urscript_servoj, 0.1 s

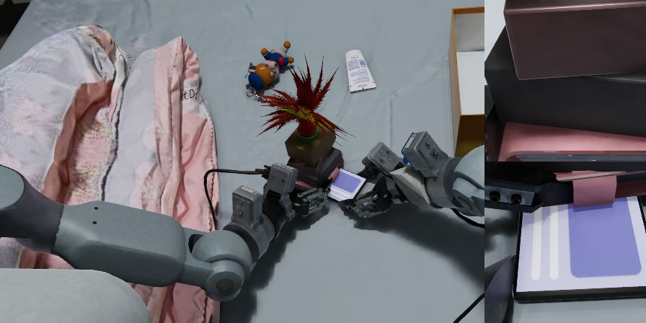R joints -132 -41 66 91 88 5 -24, 575 -129 9, 39 69 -60, 87 -49 0, 72. L joints 149 67 -81 -103 -102 -24 -47, 611 -61 18, 84 -40 -36, -43 -90 0, 74. Camera -18 -202 850, 60 26 -76, 13 -96 -23
servoj([-2.3032, -0.7095, 1.1499, 1.5890, 1.5352, 0.0910, -0.4241]) # right
rq_move(74) # right
servoj([2.6054, 1.1713, -1.4206, -1.7929, -1.7811, -0.4102, -0.8117]) # left
rq_move(69) # left

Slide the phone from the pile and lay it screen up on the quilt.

rq_move(117) # right
servoj([2.5997, 1.1679, -1.4225, -1.7988, -1.7888, -0.4041, -0.8069]) # left
rq_move(98) # left
